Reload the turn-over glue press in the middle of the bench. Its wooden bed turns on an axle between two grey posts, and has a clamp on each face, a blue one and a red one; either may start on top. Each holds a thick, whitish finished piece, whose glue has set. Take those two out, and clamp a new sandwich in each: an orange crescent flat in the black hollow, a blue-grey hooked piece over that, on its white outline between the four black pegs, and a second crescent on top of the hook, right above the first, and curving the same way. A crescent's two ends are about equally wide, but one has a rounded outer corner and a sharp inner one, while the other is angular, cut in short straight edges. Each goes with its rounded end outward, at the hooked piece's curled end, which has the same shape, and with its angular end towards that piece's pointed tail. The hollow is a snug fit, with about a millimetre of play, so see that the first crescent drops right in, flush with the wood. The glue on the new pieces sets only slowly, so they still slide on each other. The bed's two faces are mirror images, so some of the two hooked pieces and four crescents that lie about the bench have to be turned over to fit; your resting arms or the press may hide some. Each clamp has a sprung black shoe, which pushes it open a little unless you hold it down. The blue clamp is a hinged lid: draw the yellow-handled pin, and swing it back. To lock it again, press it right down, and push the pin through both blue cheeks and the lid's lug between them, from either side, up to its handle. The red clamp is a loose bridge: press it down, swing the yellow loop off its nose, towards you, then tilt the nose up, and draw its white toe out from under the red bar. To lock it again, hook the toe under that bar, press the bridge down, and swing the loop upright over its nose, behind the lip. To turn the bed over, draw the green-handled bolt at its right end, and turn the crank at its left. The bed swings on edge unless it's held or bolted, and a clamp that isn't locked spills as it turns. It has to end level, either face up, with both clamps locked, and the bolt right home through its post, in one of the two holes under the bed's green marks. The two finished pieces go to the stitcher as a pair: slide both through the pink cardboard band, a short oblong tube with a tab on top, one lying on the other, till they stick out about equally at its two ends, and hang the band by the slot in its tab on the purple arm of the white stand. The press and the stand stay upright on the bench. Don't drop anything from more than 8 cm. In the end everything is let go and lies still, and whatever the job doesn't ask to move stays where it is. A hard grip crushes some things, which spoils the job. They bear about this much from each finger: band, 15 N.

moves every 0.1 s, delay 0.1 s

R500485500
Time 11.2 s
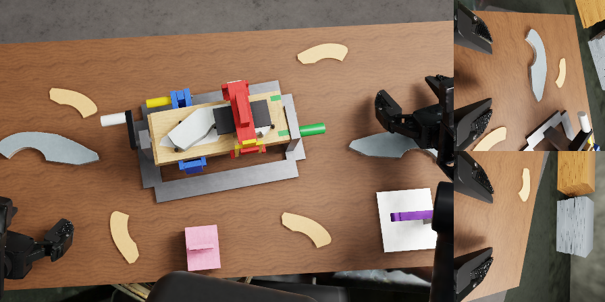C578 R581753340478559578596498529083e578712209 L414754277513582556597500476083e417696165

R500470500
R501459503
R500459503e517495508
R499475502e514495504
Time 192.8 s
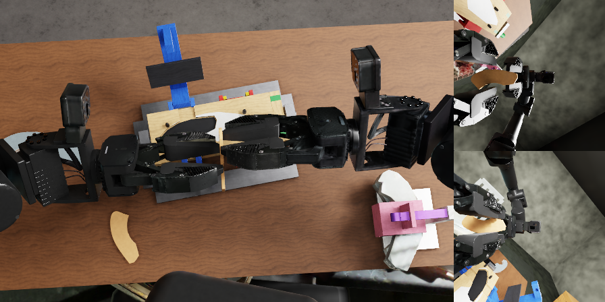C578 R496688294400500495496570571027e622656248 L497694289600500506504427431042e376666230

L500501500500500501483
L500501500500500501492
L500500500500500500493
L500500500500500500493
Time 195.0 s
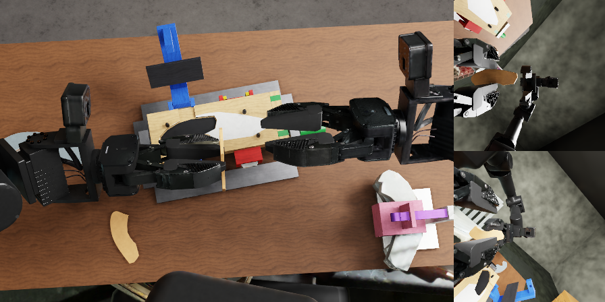C578 R511677295400499495496572570048e627648239 L497694289600500506504427432029e376666230

R516477501
R504492501
hold
hold
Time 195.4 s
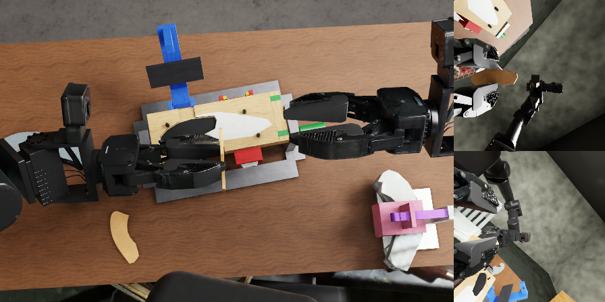C578 R516670295400500495496571570048e629644235 L497694289600500506504427432029e376665230

hold
L494485510
L488470519
L484461525
L485461524
L491476515
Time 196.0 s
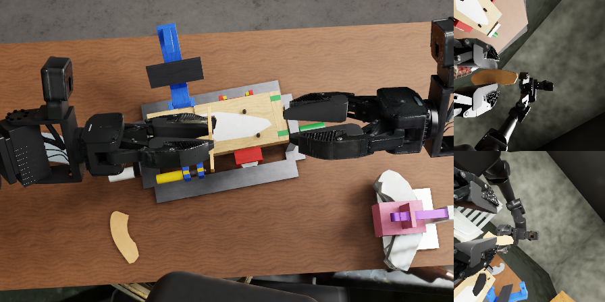C578 R516669295400500495496571571048e629644235 L493683296600500506504426432029e375662231

L497491506
hold
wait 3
L504503499500501501490e502501504
L513511499499504505490e506503514
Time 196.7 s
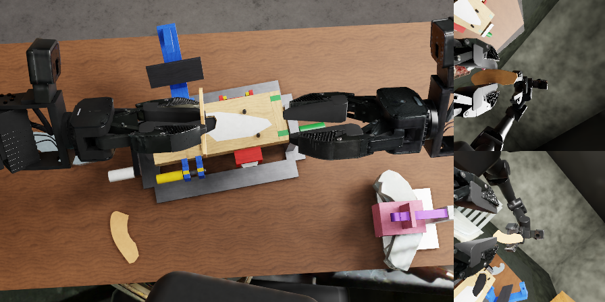C578 R516669295400500494496571571048e629644235 L491679299600500506504427432029e375660234

L525523498498507512490e514505529
L534532497499510518504e522503542
L536540495501514524500e529496552
L531547495504516530490e537485559
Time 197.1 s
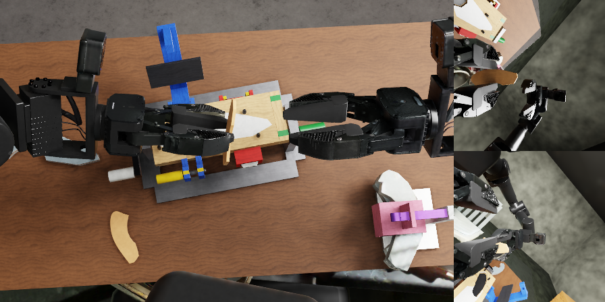C578 R516669295400500494496571571048e629644235 L502691298598521494512427433029e382660246

L518550499508516536490e543473559
L500549507512515541504e547463554
L482540518516514542500e548455546
L468527527518511540490e546452535
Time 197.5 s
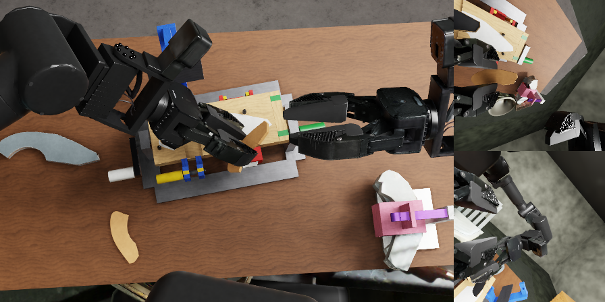C578 R516669295400500494496571571048e629644235 L505713298569570481531448420028e399650268

L461514533517508536490e541455524
L464503531514506528504e533464515
L477498522510503517500e520477507
L490498509504501507490e507491502
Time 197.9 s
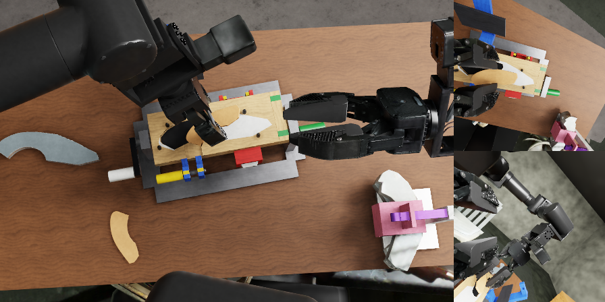C578 R516669295400500494496571571048e629644235 L492718310529596493538482409028e414635278

L498500501
L500501500500500500504
hold
hold
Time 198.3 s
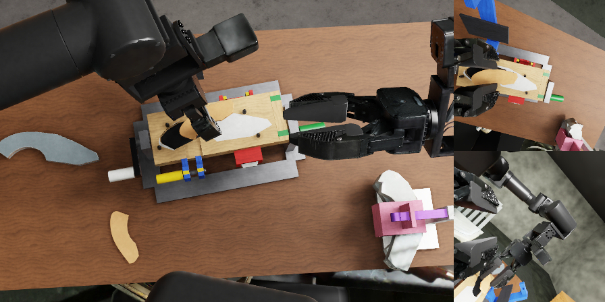C578 R516669295400500494496571571048e629644235 L490718311525597495538486409028e416633278

L500500500500500499490
hold
L494510497500503507504e511495504
L478524494500509520500e534485510
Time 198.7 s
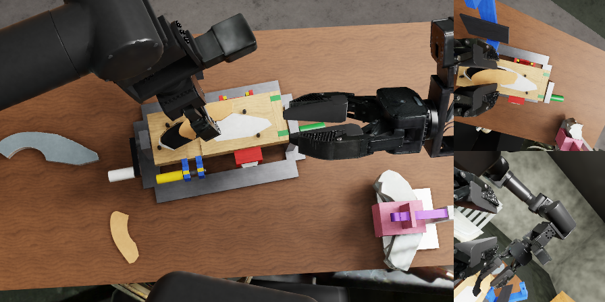C578 R516669295400500494496571571048e629644235 L490719311524597495537486408028e417632279

L470525495501510524490e538483509
L481512500501505513490e520490504
L493503502501501504504
L497500502
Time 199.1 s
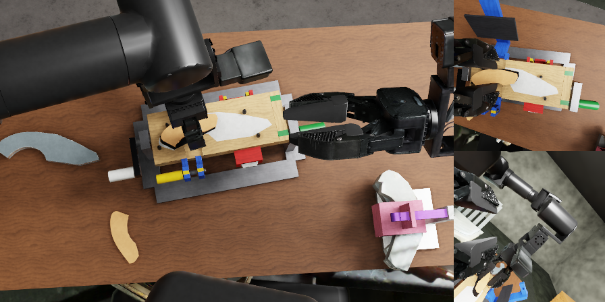C578 R516669295400500494496571571048e629644235 L482726309501600494530494405028e426628281

hold
L499500500500500500490
hold
L499502500500500500504
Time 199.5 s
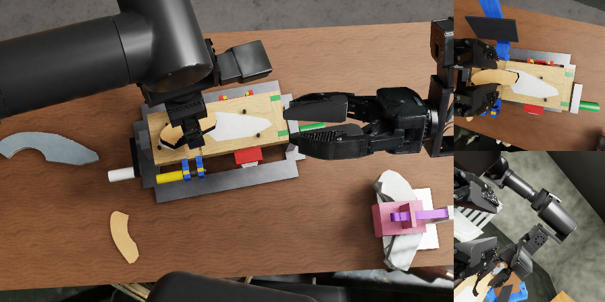C578 R516669295400500494496571571048e629644235 L482726309501600495530495405028e427628281

L499504500
L499505499
L499506499500500500490e503490499
L500505500e505488499
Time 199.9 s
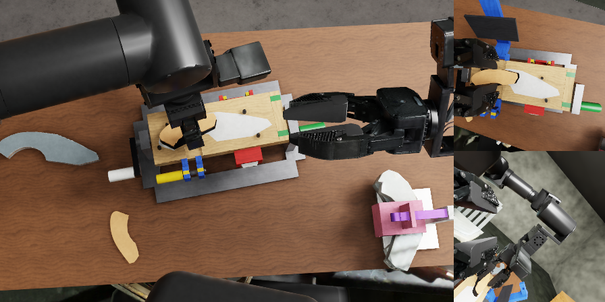C578 R516669295400500494496571571048e629644235 L482727309501600495531494405028e426628281

L498503501500500501504
L499504499
L501505500
L501505500501500500490
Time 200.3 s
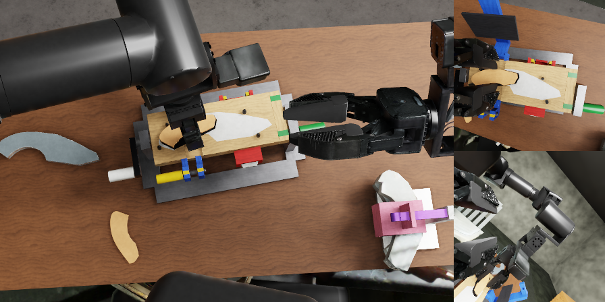C578 R516669295400500494496571571048e629644235 L482728309501600494531494405028e428626281

L500505500e502496500
L500505498500500500504e502495500
L499504499
L500503500500500500490
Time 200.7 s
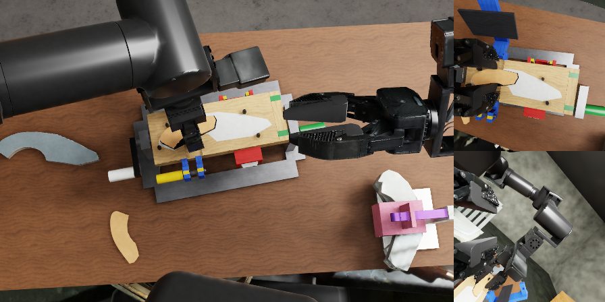C578 R516669295400500494496571571048e629644235 L481730309501600495531495405028e428625281

hold
L501501500500500500504
hold
hold
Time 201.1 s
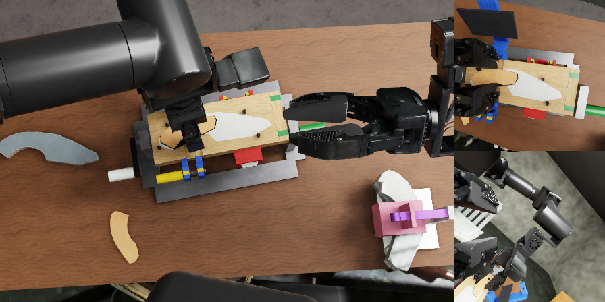C578 R516669295400500494496571571048e629644235 L482731309501600495531495405028e428625281

L500501499500500500490
hold
L500501499500500500504
L501501498
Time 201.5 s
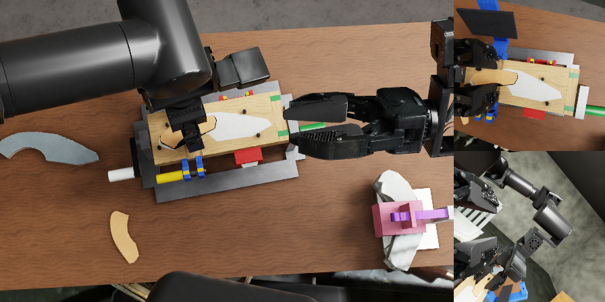C578 R516669295400500494496571571048e629644235 L482731309501600495531495405028e428625281

L501501498500500500490
L500501498
L500501498500500500504
L500501499
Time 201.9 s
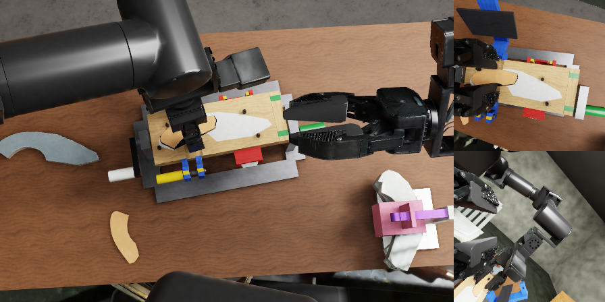C578 R516669295400500494496571571048e629644235 L482731309501600496531496405028e428625281

L500501499499500500514
L500501499499500500511
L500501499500500500508
hold
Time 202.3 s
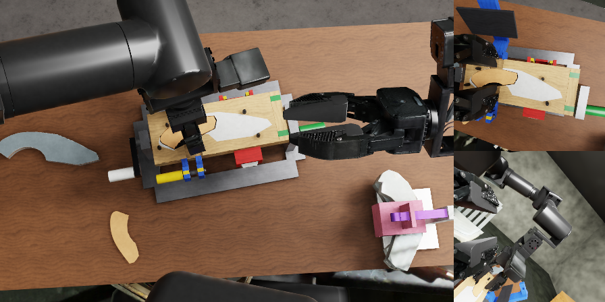C578 R516669295400500494496571571048e629644235 L482731309501600495531496405037e428626281

hold
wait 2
L500492500
L500485500
L501473501500500499506
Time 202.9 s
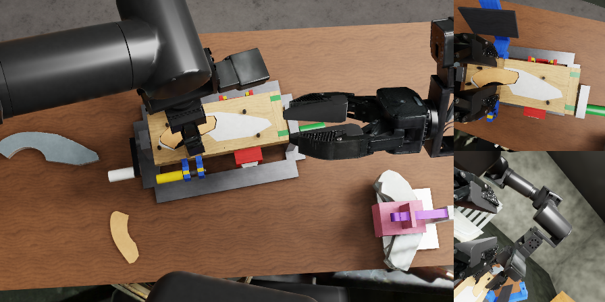C578 R516669295400500494496571571048e629644235 L481730309501600495531495405038e428624281

L501466501500500500506
L501461503501500500510e502470491
L502459502501501500508e503467490
L500474503501501500506
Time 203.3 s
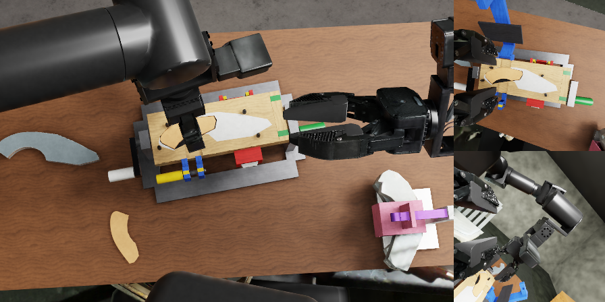C578 R516669295400500494496571571048e629644235 L482716308501600494531494405046e428617279

L499491502
hold
hold
hold
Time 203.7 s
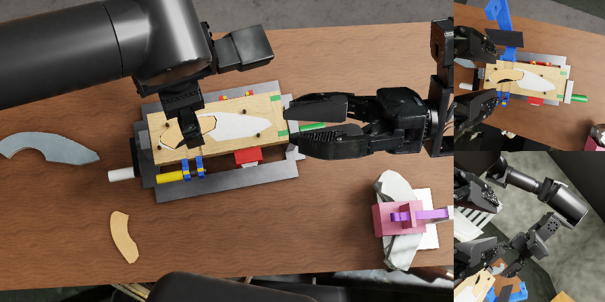C578 R516669295400500494496571571048e629644235 L482712309501600495531495405050e427612277

L491503504500498500500e494500498
L469512513499494497500e477501494
L443521518497490495500e458503488
L426526513495489494500e450505483
L432525502494492494500e455506481
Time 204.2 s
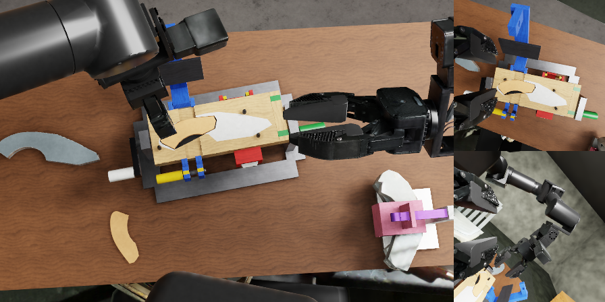C578 R516669295400500494496571571048e629644235 L467718314508599492539490408050e417613274

L452518496495495497500e470505486
L480508496498498499500e488503494
L497502499
hold
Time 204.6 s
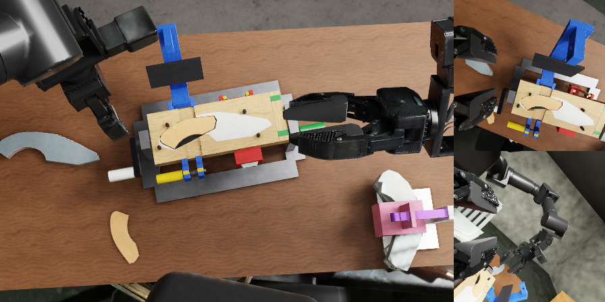C578 R516669295400500494496571571048e629644235 L451723313513598487544483412050e406615269

hold
hold
L496502504501500500500e499500499
L484508511504502502500e496500498
L468516518507505503500e492500495
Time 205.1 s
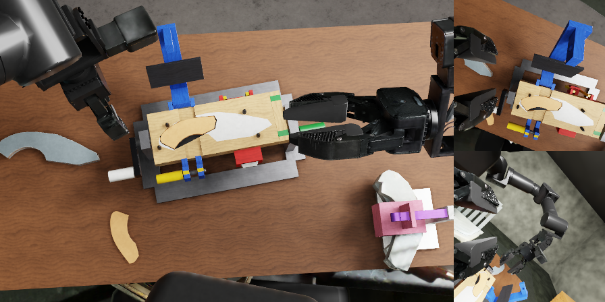C578 R516669295400500494496571571048e629644235 L450724314513599489543485411050e406615269

L454522520509508504500e488500492
L444526516509511506500e486500490
L441527508507514506500e485500489
L442527497504516505500e484500488
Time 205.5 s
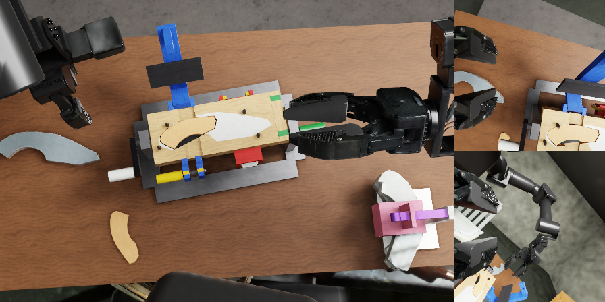C578 R516669295400500494496571571048e629644235 L432733323506600501529500404050e401615266

L444526485502516505500e484501487
L451525476499516504500e485501487
L461521472497514502500e487501489
L472516473496511502500e491500491
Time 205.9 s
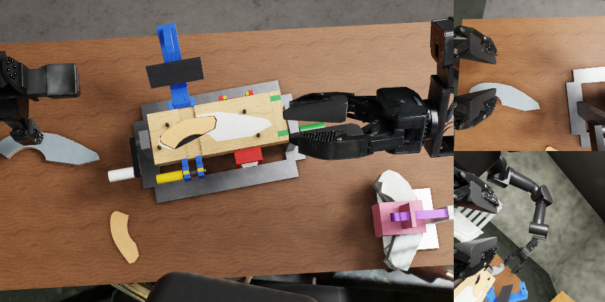C578 R516669295400500494496571571048e629644235 L411743317501600503505503400050e395615261

L483509481497507501500e494500494
L494503492e498499497
L498501498
hold
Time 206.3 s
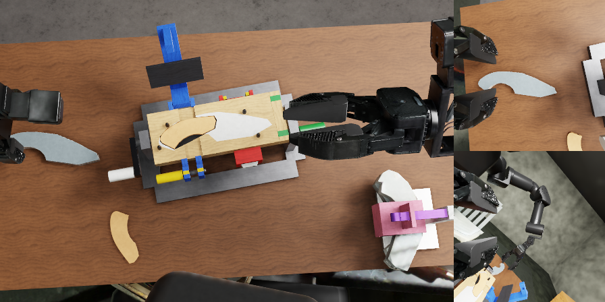C578 R516669295400500494496571571048e629644235 L405747311500600500497500400050e393616259

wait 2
L500506500500500500496
L500512499
L501513498
L501513499
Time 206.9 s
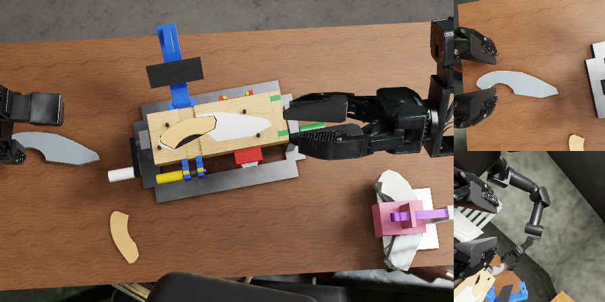C578 R516669295400500494496571571048e629644235 L405750310500600500497500400047e393617260

L501513500
L501514500
L501513500
L501510500
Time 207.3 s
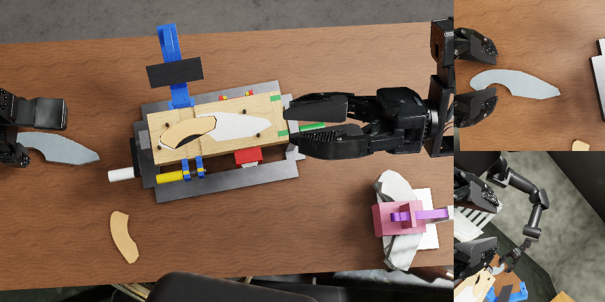C578 R516669295400500494496571571048e629644235 L405755310500600500497500400047e393621262

L501507500
L502503501500501500471
L501501501500501500471
L501500502501500500478
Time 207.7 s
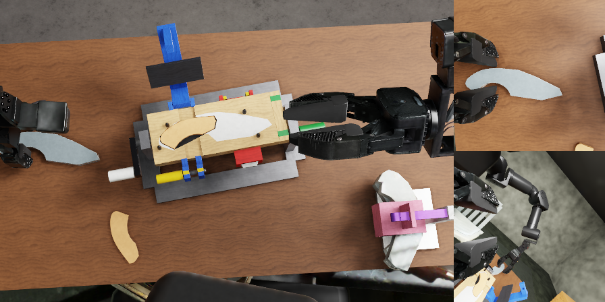C578 R516669295400500494496571571048e629644235 L405757310500600499497499400035e394623263

L501500501501500500489
L501499501500500500490
L501500501500500499490
L502490501
